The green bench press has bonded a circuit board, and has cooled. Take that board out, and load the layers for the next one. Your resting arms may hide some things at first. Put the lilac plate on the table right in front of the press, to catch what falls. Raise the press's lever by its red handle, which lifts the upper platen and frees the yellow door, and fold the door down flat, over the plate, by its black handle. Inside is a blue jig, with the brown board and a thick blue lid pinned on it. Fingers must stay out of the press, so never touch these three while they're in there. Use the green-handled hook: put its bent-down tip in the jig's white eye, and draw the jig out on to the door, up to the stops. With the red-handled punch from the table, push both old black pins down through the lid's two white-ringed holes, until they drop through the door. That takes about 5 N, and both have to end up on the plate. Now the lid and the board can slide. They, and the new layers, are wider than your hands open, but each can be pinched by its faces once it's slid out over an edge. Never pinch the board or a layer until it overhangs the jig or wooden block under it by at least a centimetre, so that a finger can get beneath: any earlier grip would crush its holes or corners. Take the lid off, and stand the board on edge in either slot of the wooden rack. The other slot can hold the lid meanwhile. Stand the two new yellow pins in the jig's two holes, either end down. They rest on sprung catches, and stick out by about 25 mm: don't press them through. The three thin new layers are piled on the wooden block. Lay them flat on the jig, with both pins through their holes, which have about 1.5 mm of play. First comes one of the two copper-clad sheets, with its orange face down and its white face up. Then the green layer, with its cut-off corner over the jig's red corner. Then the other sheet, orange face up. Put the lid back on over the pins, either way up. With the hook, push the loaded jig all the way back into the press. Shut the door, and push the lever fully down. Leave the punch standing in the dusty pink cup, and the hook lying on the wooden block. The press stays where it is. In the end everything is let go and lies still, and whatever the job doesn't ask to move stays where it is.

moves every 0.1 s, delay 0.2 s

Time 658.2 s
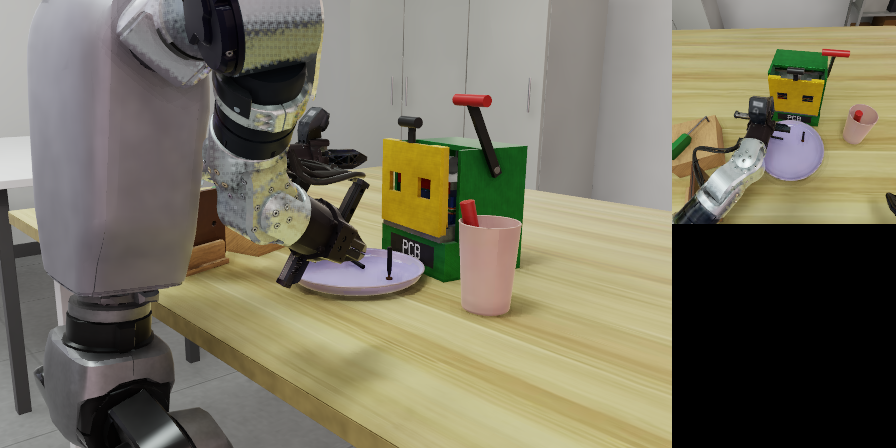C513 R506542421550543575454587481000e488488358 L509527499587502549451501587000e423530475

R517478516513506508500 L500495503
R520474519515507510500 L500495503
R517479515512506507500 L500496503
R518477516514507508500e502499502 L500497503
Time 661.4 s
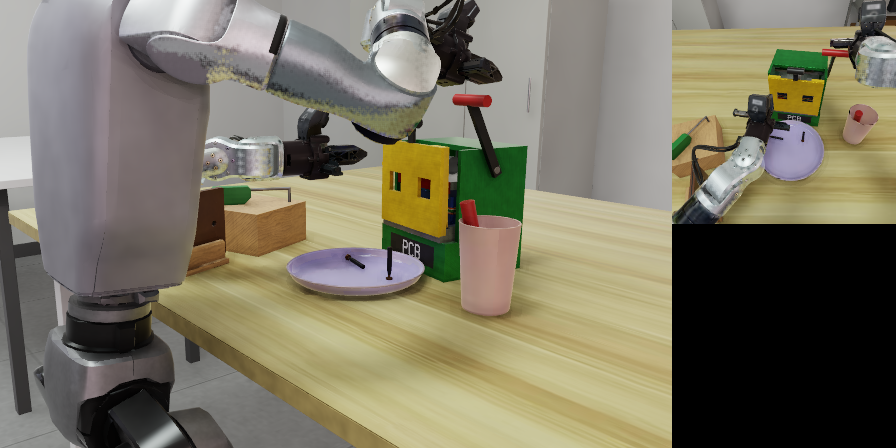C513 R551499472583529548448509585000e512501409 L509526500587501549451500587000e423530476

R506486512506502500500
R504490507505501499500
R502493505504501499500
R501494504504500498500
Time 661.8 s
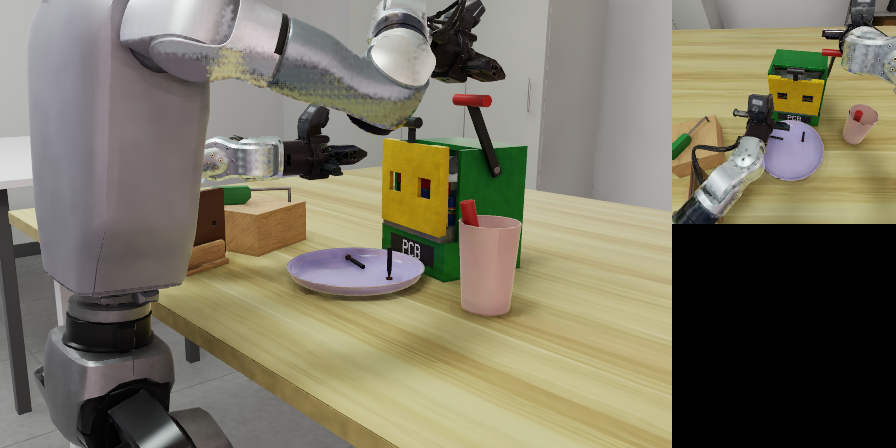C513 R554498477584530546451504587000e511500414 L509526500587501549451500587000e423530476

R501496504504500499500
R501496503504500499500
R501495504504500499500
R500493504503500499500
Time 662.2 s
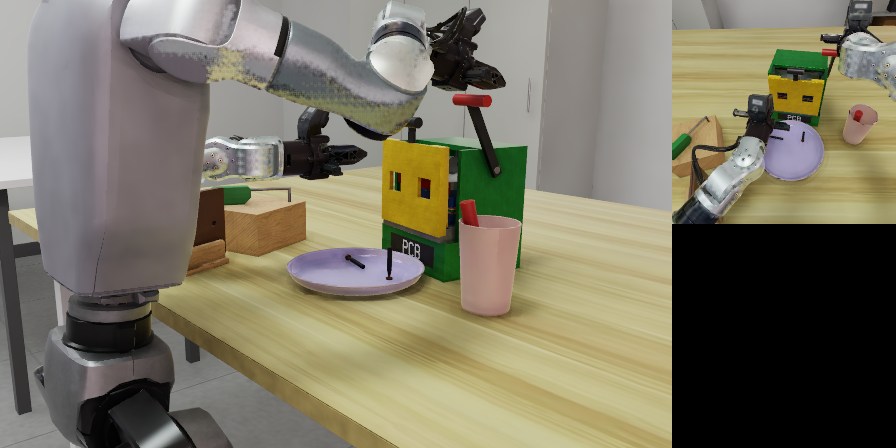C513 R554501478584529546451503587000e510501415 L509526500587501549451500587000e423530476

R500490503503500498500
R500488502504500498500
R501487502504500499500
R501488502503500499500
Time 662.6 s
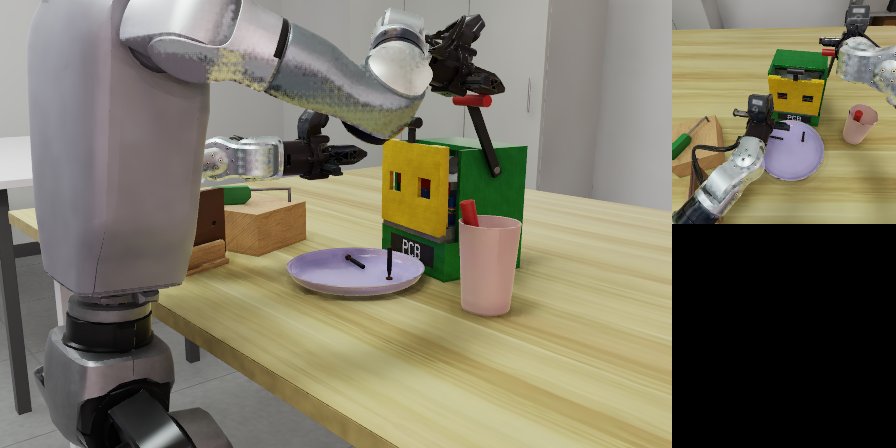C513 R554503478584529546451503587000e510502415 L509526500587501549451500587000e423530476

R501488502503500499500
R500490502
R500493502
R500495501
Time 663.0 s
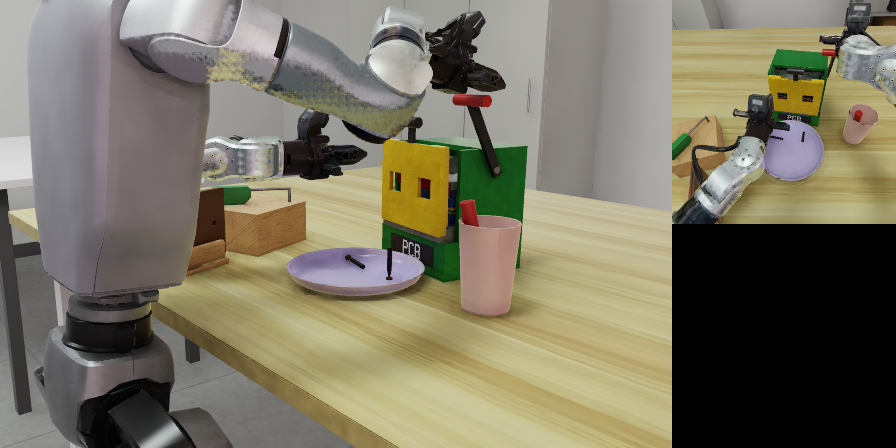C513 R554501478584528546451502587000e510501415 L509526500587501549451500587000e423530476

R500498501
hold
hold
hold
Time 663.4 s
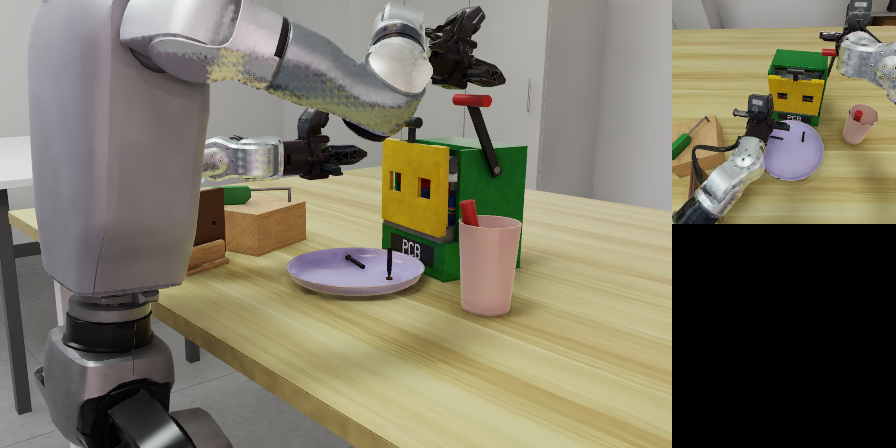C513 R554500478584527547451501587000e510501415 L509526500587501549451500587000e423530476

hold
R500506500
R500513500
R495520498
R491523497
R482526493498499501500
R476534489496499504500
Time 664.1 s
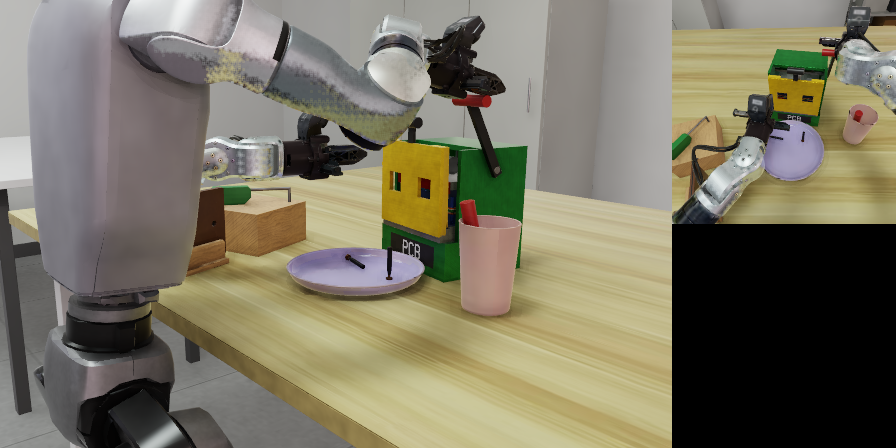C513 R554503478585525547452499588000e509504414 L509526500587501549451500587000e423530476

R474540488495499505500
R476541488495499505500
R480537491496499504500
R485533494497499503500
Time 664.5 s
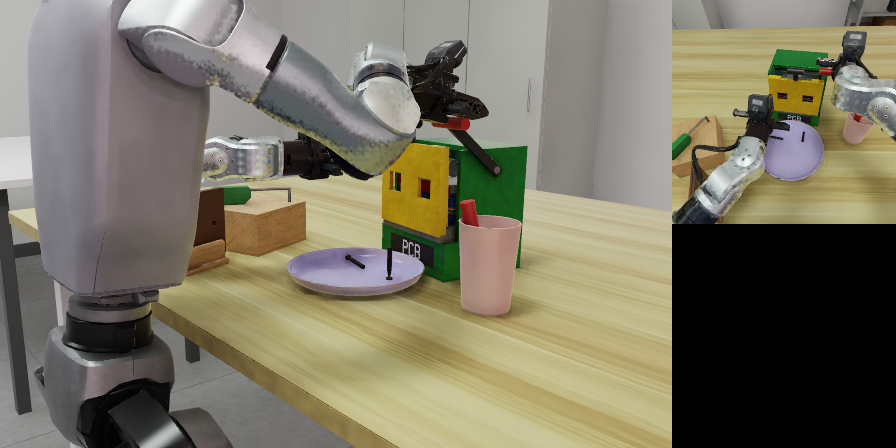C513 R547512474584528546452500588000e507511410 L509526500587501549451500587000e423530476

R489527496498499502500
R492519498
R494517498498499502500
R495518499498499502500
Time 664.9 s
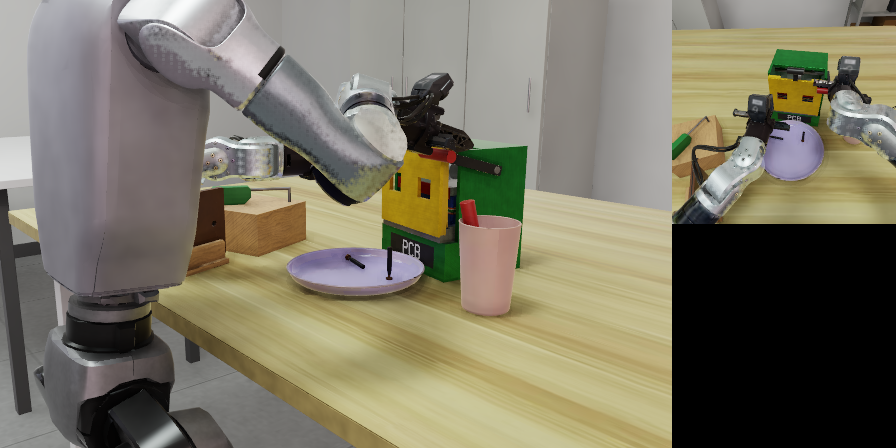C513 R543521472583531546452500588000e504516407 L509526500587501549451500587000e423530476

R495520499497499503500
R496519499497499502500
R496518498497499502500
R496518498497499502500
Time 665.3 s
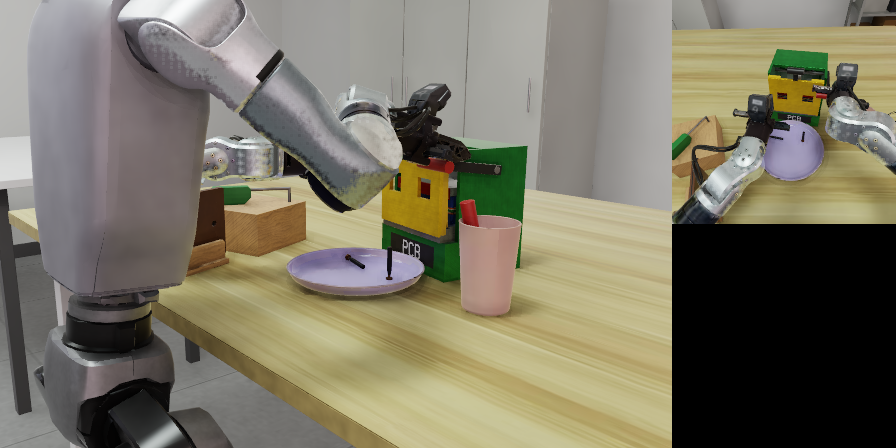C513 R542524472583532546452500588000e503517406 L509526500587501549451500587000e423530476

R496518498498500502500
R496517498498500502500
R496514498498500502500
R496511498497499502500
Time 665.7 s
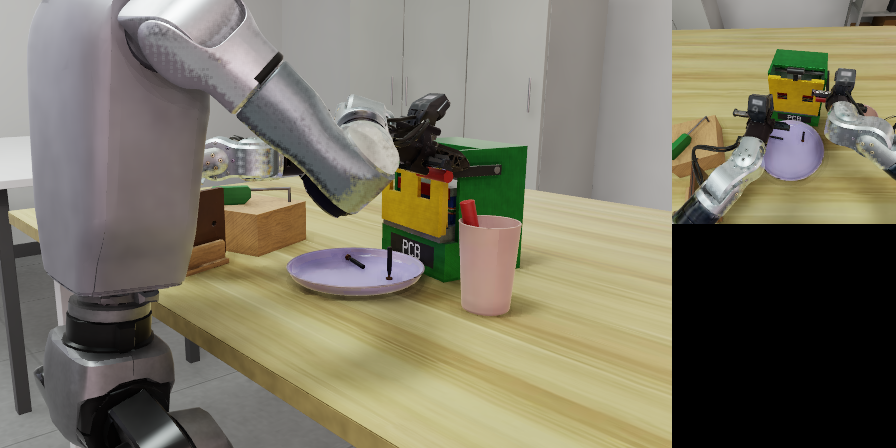C513 R542527472583532546452500588000e502518406 L509526500587501549451500587000e423530476

R496511498497499502500
R496511498497499502500
R496511498497499502500
R496511498497499502500
R496511498497499502500
R496510498497499502500
R496503498497499502500 L500500499500500500540
R496495498497499502500 L500500499500500500540
R489488494498499503540 L500500499500500500538
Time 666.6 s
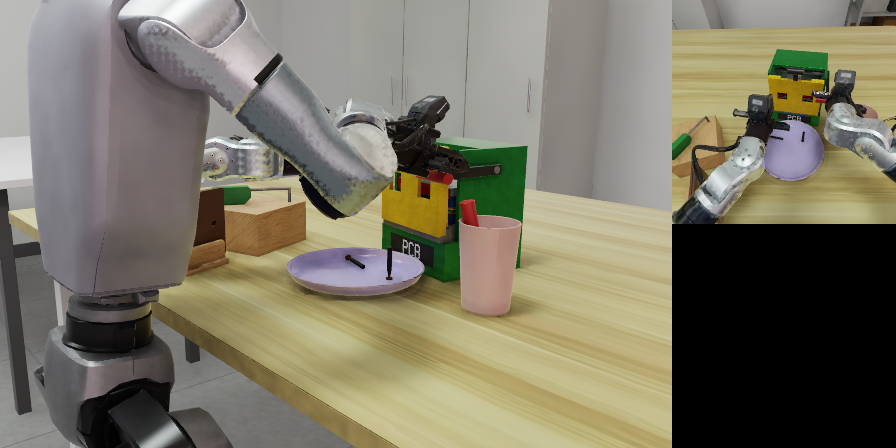C513 R542528472583531546452500588000e502519406 L509526500587501549451500587006e423530476

R484483491499500502540 L500500499500500500518
R482481491500500501537 L500500499500500500506
R489490494500500500517
R491492494500500500506
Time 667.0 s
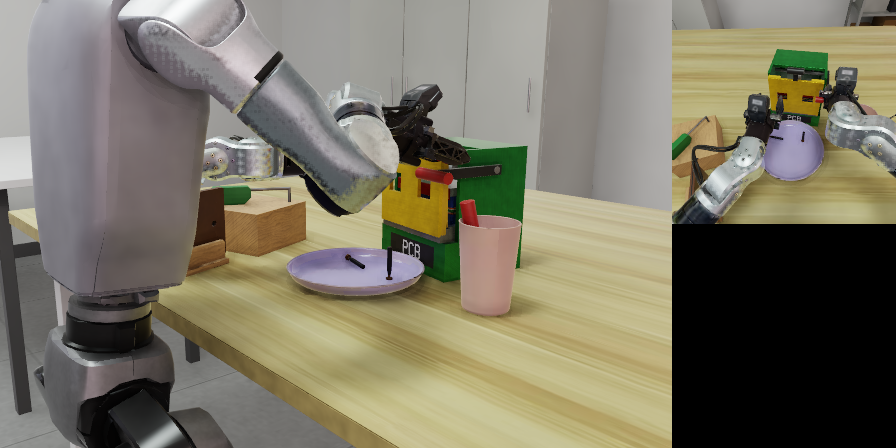C513 R538524470582534546451501587039e503518405 L509526500587501549451500587049e423530476

R492493493
R491492494
R492494494
R493495495e495505500
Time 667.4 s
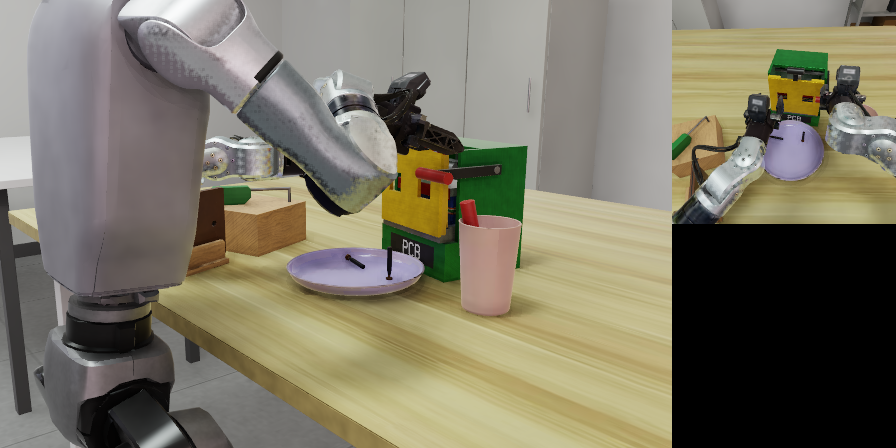C513 R535520468582534546451501587050e503518405 L509526500587500549451500587049e423530476

R493495495e494506501
R494495495
R495494495
R495497497
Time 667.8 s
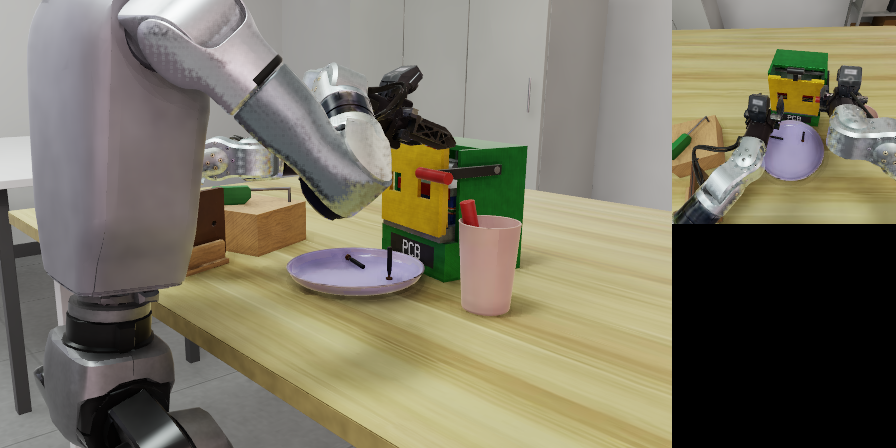C513 R532518467582534546451501587050e502519405 L509526499587500549451500587049e423530476

R496499499
R498500500
hold
hold
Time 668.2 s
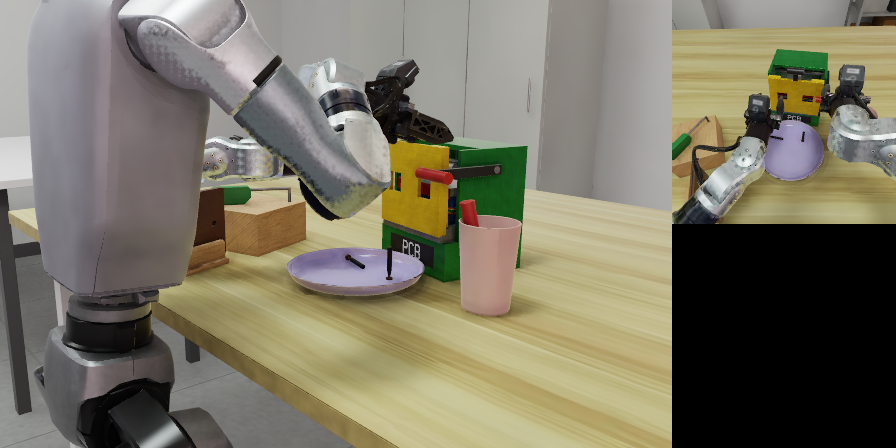C513 R531517466582534545451501587050e502519406 L509526499587500549451500587049e423530476

hold
hold
hold
hold
hold
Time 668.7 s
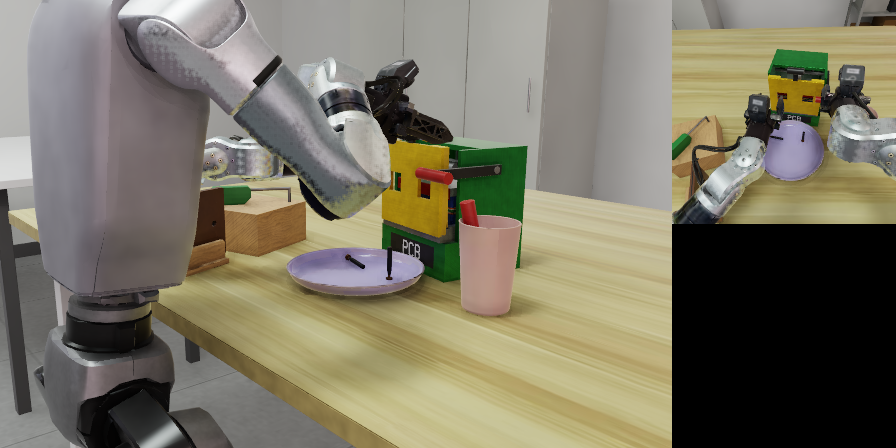C513 R531517466582534545451501587050e502519406 L509526499587501549451500587049e423530476

hold
hold
hold
hold
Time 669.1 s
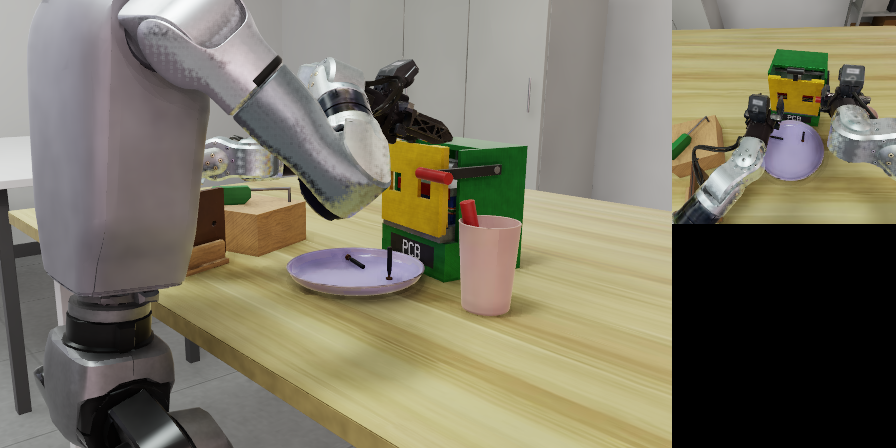C513 R531517466582534546451501587050e502519406 L509526499587501549451500587049e423530476

hold
hold
hold
hold
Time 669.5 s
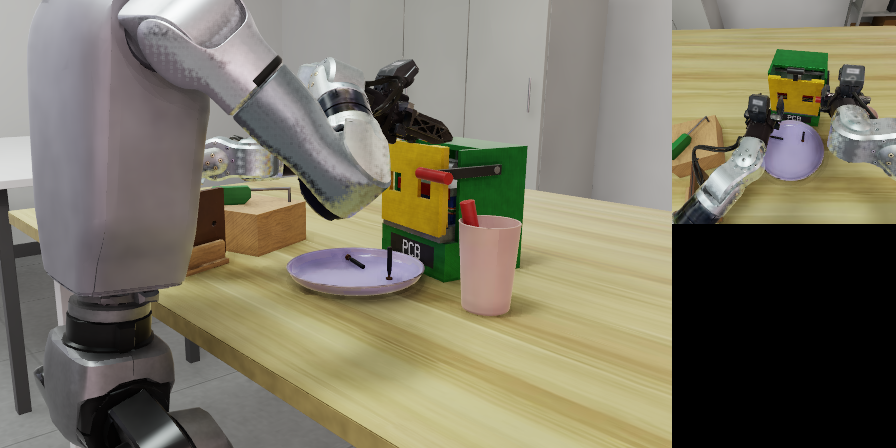C513 R531517466582534546451501587050e502519406 L509526499587501549451500587049e423530476

done
